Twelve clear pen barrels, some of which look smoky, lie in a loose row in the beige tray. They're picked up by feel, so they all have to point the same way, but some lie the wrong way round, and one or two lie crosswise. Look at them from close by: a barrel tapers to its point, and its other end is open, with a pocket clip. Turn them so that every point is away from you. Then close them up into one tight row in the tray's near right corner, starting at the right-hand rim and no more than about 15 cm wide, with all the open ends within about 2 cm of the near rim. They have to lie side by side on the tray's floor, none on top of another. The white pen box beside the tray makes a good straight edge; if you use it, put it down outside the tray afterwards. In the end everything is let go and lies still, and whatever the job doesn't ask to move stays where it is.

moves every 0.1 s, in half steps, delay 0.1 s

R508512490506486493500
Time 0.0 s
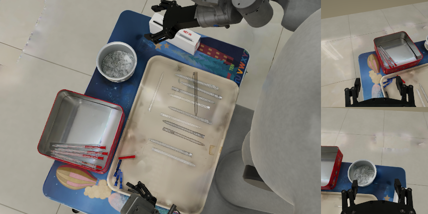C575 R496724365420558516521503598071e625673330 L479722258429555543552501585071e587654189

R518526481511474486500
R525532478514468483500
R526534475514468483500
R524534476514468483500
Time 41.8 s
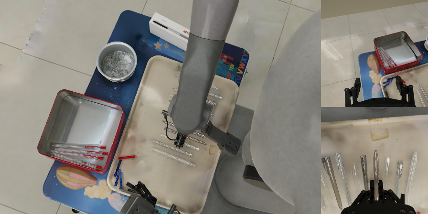C575 R517775304498600495463494407007e535656368 L479722258429555543552501585070e587654189

R501470506466500513494
R502470504466500513494
R503470503464500512494
R503470503464502512494
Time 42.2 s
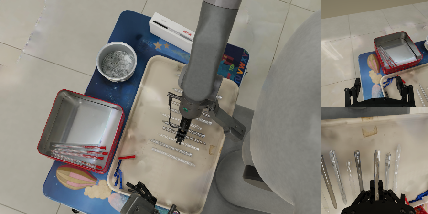C575 R516768303488594468466466412007e543653380 L479722258429555543552501585070e587654189

R502484505476544491494
R504498505483582466494
R505498496482592460494e572542509
R504500500484594459494e574544504
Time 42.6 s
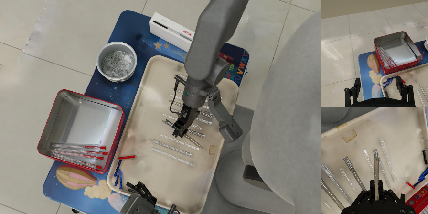C575 R516766305485591461425464445007e554655386 L479722258429555543552501585070e587654189

R506500495481596458494
R506500495482594460494
R505502496484594459494
R505500496484594459494
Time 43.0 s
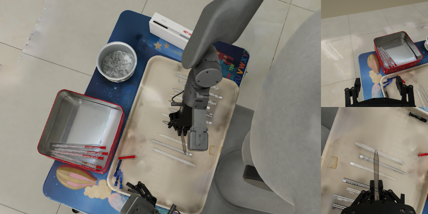C575 R516766304485591461402490514007e567663385 L479722258429555543552501585070e587654189

R503500497482594460494
R505502498482594460494
R505502498484594459494e591554439
R506502495484594459494e596556420
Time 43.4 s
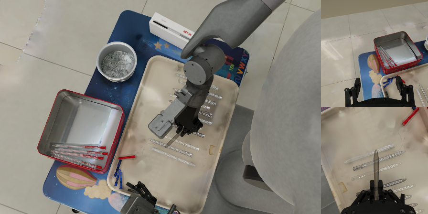C575 R516766305484591462436520574007e582672376 L479722258429555543552501585070e587654189

R509502491481596458494
R508502494481596458494
R508502494481598458494
R508502494481598458494
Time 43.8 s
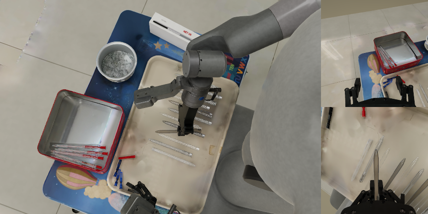C575 R516766305484591462507540592007e597681355 L479722258429555543552501585070e587654189

R509510496505558472494e518514398
R509518496525516482494e484508455
R501514497532498488494
R495510494528500490494
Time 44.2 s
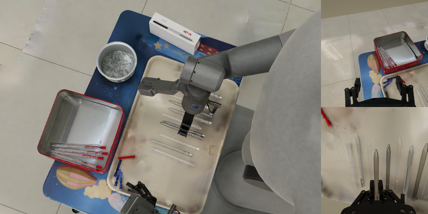C575 R518769306491597478535524591007e599685337 L479722258429555543552501585070e587654189

R497508493518500492494e472506491
R498510495520500491494e467506499
R497514508531500491494
R496508495521500493494
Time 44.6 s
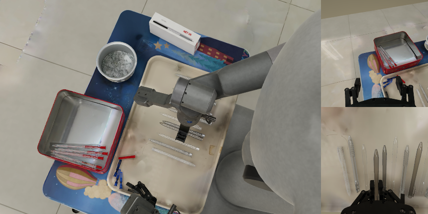C575 R518772306498600497537503593007e594686333 L479722258429555543552501585070e587654189

R497502493507498497494
hold
hold
hold
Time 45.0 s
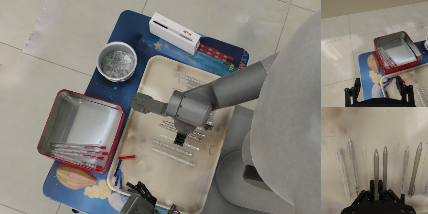C575 R517772305500600500536500593007e591686330 L479722258429555543552501585070e587654189

hold
R502506499
R505510498
R505510498
R504512500
R504516500e493502519
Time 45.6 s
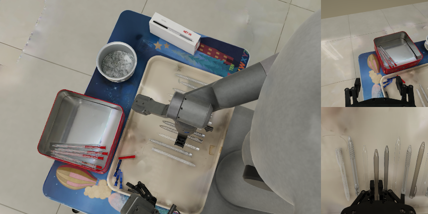C575 R518774304500600500536500593007e590686331 L479722258429555543552501585070e587654189

R503512501e492502521
R500512504
R498514501
R501512502
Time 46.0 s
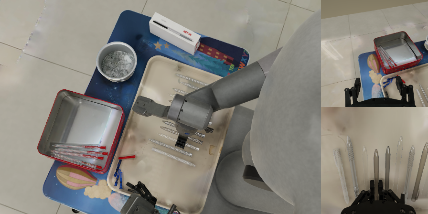C575 R518777304500600500536500593007e589686333 L479722258429555543552501585070e587654189

R501508502
R501510502
R501508502500502500514
R501504502500502500506
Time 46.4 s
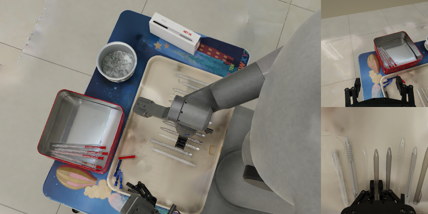C575 R519778304500600500537500593008e589686334 L479722258429555543552501585070e587654189

Re495500513
Re495500513
R499502507
hold
